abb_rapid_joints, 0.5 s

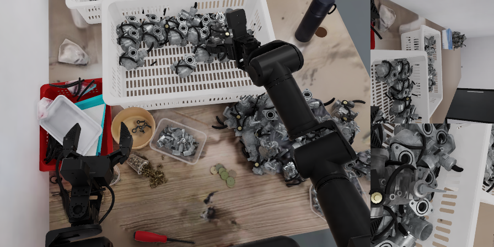R joints -58 -13 26 -51 -30 49 0, 775 -190 85, 73 15 -67, 20 -98 0, 84. L joints 6 9 13 -157 13 69 -10, 481 225 259, 96 -17 -24, -18 -98 -1, 108. Camera 162 69 999, 33 -7 -94, -21 -98 0
T_ROB_R: MoveAbsJ [-58.0,-13.2,25.6,-50.7,-29.8,49.3,-0.2], vmax, fine, tool0;
T_ROB_R: g_MoveTo 83.7;
T_ROB_L: MoveAbsJ [6.0,9.1,13.3,-157.1,13.4,69.1,-10.4], vmax, fine, tool0;
T_ROB_L: g_MoveTo 107.8;

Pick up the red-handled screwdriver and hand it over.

T_ROB_R: MoveAbsJ [-52.2,-19.0,21.0,-73.7,-36.3,63.4,-5.6], vmax, fine, tool0;
T_ROB_R: g_MoveTo 102.3;
